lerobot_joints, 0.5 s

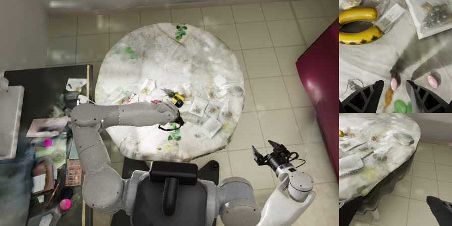R joints -129 -76 150 -123 6 29 73, 249 -407 117, 75 30 -59, 38 -93 1, 82. L joints 13 -58 12 -104 -120 39 49, 399 1 21, 27 -21 -94, -62 -79 0, 31. Camera 13 10 1140, 34 2 -94, 7 -100 1
{"right_j1.pos": -128.5, "right_j2.pos": -76.2, "right_j3.pos": 150.4, "right_j4.pos": -122.5, "right_j5.pos": 6.0, "right_j6.pos": 29.4, "right_j7.pos": 73.0, "right_grip.pos": 100, "left_j1.pos": 13.3, "left_j2.pos": -58.2, "left_j3.pos": 12.4, "left_j4.pos": -103.7, "left_j5.pos": -119.8, "left_j6.pos": 38.6, "left_j7.pos": 49.3, "left_grip.pos": 37}

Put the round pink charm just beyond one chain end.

{"right_j1.pos": -128.5, "right_j2.pos": -76.2, "right_j3.pos": 150.4, "right_j4.pos": -122.5, "right_j5.pos": 6.0, "right_j6.pos": 29.4, "right_j7.pos": 73.0, "right_grip.pos": 100, "left_j1.pos": 14.5, "left_j2.pos": -58.9, "left_j3.pos": 12.6, "left_j4.pos": -102.6, "left_j5.pos": -119.2, "left_j6.pos": 37.3, "left_j7.pos": 49.7, "left_grip.pos": 4}
